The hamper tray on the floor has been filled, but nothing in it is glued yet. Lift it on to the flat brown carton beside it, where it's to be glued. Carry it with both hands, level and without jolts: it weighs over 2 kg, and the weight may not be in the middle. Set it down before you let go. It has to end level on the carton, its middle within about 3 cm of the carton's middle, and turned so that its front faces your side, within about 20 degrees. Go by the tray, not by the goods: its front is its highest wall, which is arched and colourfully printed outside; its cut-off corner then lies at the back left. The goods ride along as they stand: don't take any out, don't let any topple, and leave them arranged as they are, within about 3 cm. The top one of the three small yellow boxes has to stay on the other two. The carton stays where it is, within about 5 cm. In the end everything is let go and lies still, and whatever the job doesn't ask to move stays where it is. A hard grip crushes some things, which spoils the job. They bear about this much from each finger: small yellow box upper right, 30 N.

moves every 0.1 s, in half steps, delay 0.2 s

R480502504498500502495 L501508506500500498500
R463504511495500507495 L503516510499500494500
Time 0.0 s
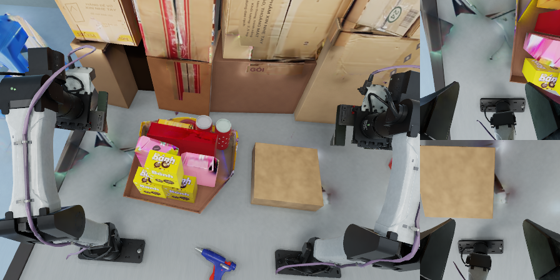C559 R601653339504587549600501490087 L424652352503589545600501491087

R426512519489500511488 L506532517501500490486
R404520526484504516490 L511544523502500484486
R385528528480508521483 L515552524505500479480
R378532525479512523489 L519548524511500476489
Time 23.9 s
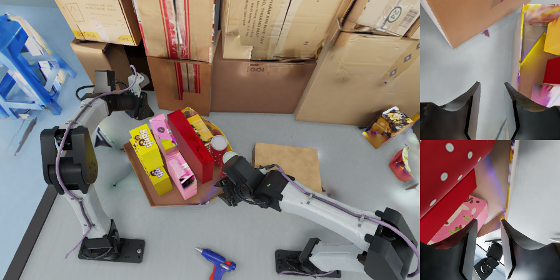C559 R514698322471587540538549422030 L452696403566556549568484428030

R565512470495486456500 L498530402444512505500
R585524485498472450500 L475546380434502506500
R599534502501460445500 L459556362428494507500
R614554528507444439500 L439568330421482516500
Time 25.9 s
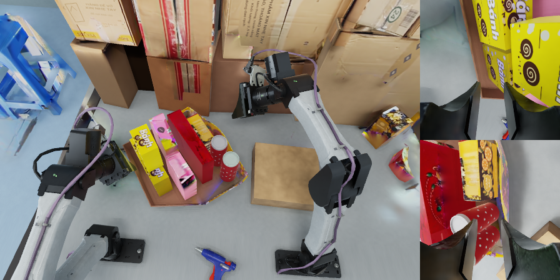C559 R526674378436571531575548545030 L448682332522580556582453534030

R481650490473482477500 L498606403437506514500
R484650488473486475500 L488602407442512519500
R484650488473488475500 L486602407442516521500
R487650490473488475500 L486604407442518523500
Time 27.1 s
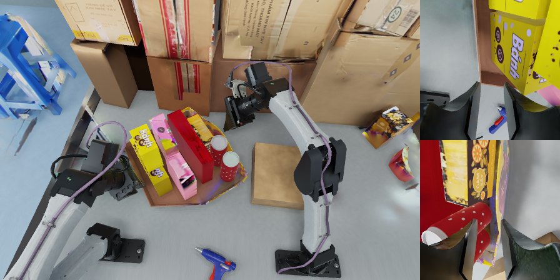C559 R522692376441579516574545550030 L451693323521589540581461544030

L493508475488500503500
L496506482492498501500
L499502490
L500500496
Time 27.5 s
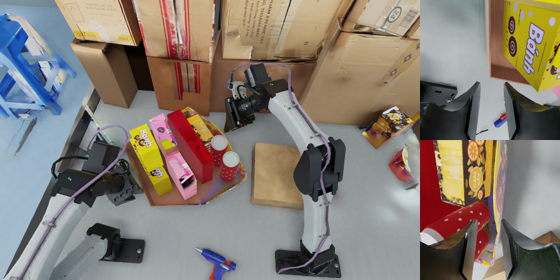C559 R522693376441580516574545549030 L450695319520592534582465546030

hold
hold
R498498502
R498498502
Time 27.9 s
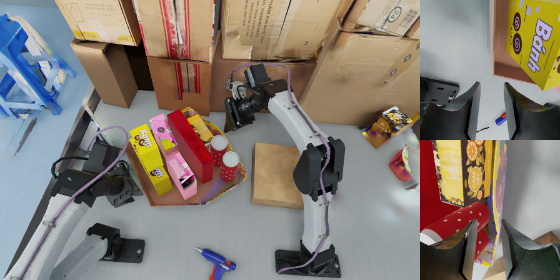C559 R522693376442580515574545549030 L450695318519592533582466546030

hold
R491504505501500492500 L504508503
R483512510504500483500 L509518505
R480518515507500475500 L513528506500500500500
R479518509506500471500 L516530514
R488520501505502473500 L517530522508500499500
R498526500503504477500 L517534526510500499500
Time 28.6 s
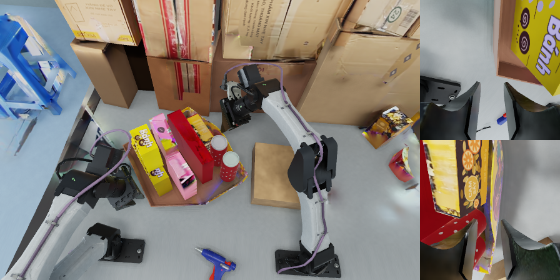C559 R518697378448584517577538552030 L451700317519594529583468547030

R504532498500506484500 L518534528510498497500
R503538496499506490500 L518534530510498497500
R501546496499506492500 L518534532510498497500
R494544497501504496500 L520534530510498499500
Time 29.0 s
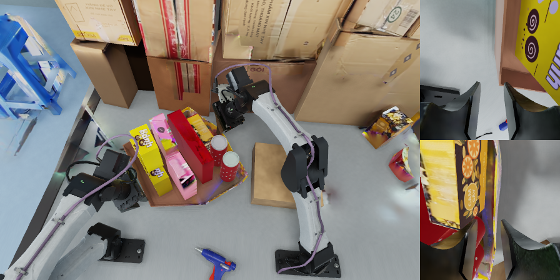C559 R517701377454587517579531552030 L452706317519594529583468546030

R489532505506504499494 L520532530510498499494
R487524510508504501494 L518530528510498499494
R491508511510504501487 L511518527510496497486
R494496513510504501490 L507508521508498499490
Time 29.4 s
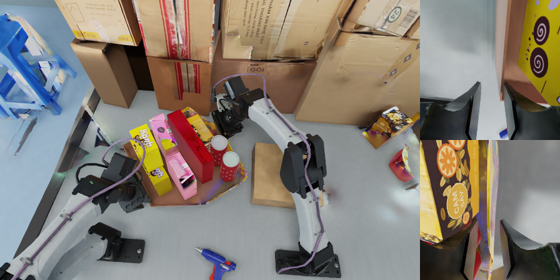C559 R516710375456589514580531551024 L454712319520593530583468546026

R496486513508504501494 L504502516506498499493
R496482513508504501500 L499504512
R497482508506504501500 L499504510
R497482508506504501500 L499504510
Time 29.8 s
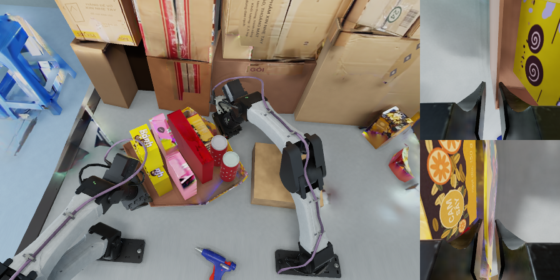C559 R516712375456589515580531552015 L455713320521593532582466545016

R497484506506504499485 L499502508502498502485
R499484506506502499485 L499500506502500502485
R496482500504502503494 L494502501500498504494
R494484501501502506495 L492504497
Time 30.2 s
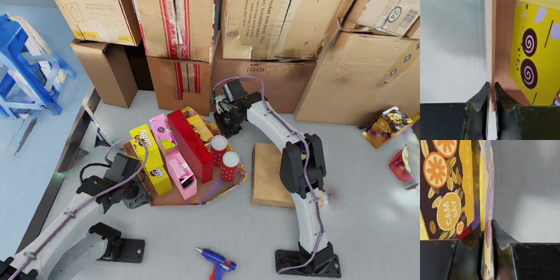C559 R516712376459589517581527552006 L456713322522592534582464544003

R494484501501502506495 L492504497
R492484499499502508495 L492504497
R492478499499502508495 L492500497
R492474499499502508495 L492494497
R492466499499502506495 L492484497
R492456499499502506495 L494476499
R492448499499502506495 L494468501
R492440499499502508495 L494462499
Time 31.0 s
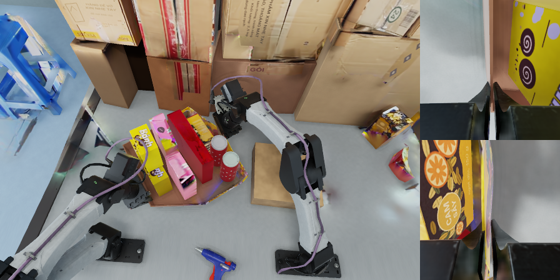C559 R516712376459589518581527552005 L456713322521592533582465544003

R492438503501502508495 L498460498
R493434509503504510495 L504456501
R496436515503504512496 L511456505503500492498
R496436519505504511496 L511458507503500492498
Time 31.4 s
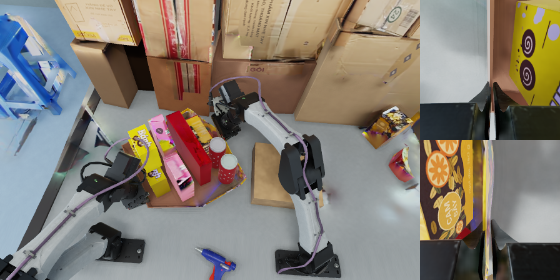C559 R516712374461591515581526553005 L454712320517594531584470545003

R496438521505504511496 L511462509505500491498
R496438521505504511496 L511462509505500491498
R496438521507504511496 L511462509505500491498
R496438521507504511496 L511462509505500491498
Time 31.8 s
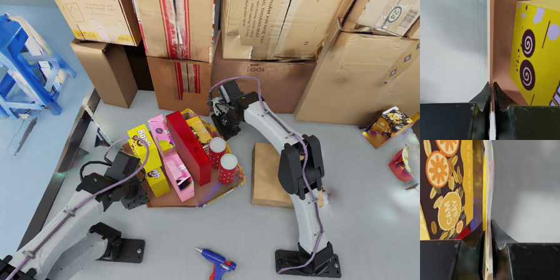C559 R516712374461591515581526552005 L454712320517594531584470545003

R496440521508504513496 L511468511505500491498
R495446525510504513496 L511476511505498493498
R493454525510502513496 L509484509505498493498
R493462521510502513496 L509490505503498494498
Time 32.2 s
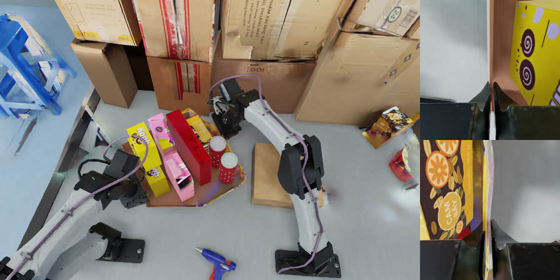C559 R516709373461591514582527551005 L454709320517594530584470545003

R490470519507502511496 L508494503501498494498
R490476517507502511495 L506498501
R490478517509502509495 L504498501
R490482515509502509495 L504500501
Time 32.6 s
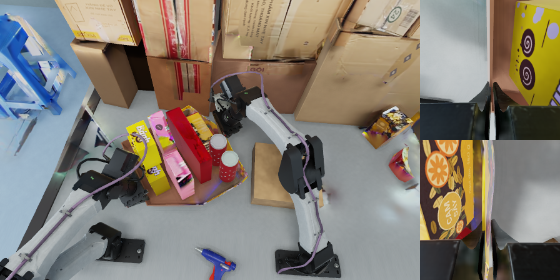C559 R516706374460591514581528551005 L455708321518593532584469544003

R490482515509502507495 L504500501
R490482515509502507495 L504500500
R492484513509502505495 L504500500
R492484513509502505494 L504500500
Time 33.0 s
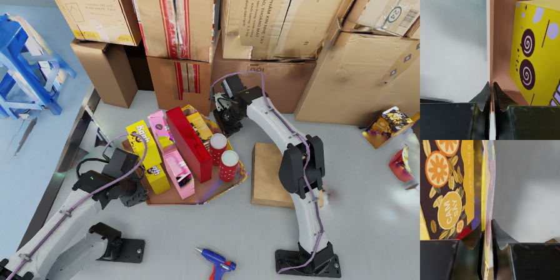C559 R516706374459590514581529551006 L455708321518593532584468545003

R492486513509502505494 L504500500
R493486511506500503494 L506500499
R495488509506500503494 L506500497
R497488506 L506500497
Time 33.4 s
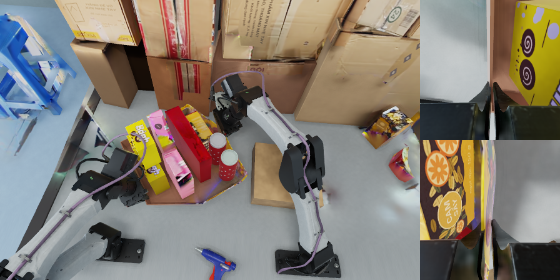C559 R516706375458589515581530551006 L454707321518593533583468545003

R499488504 L506500497
R498490502 L506500497
R500490502 L506502497
R500494500 L503502496
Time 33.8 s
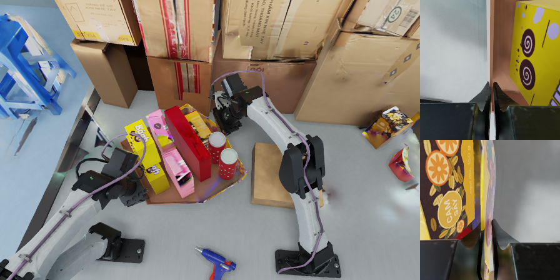C559 R515705376457589516581530551007 L455707322518593533583468546003

R500496498 L503502496
L501502494
L501502494
L500504496
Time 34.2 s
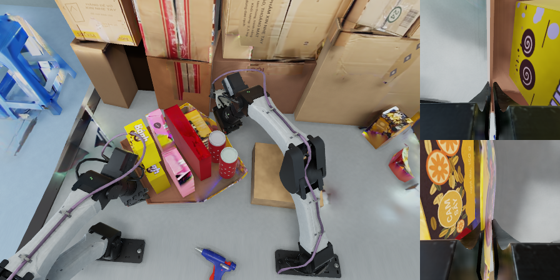C559 R515704376457588518581530551007 L455707322519592533582467546003

L500502496
L500502496
L500504496
L500502496
L500504496
L500502496
R501502496 L498502498
R501500494500502498493 L496500499498504502498
R506500487500508498493 L492498503498510502498
R510500481500512500493 L487498510500516502498
R517502472498522500493 L478496521500524502498
R518502468500528500493 L471492530500530504498
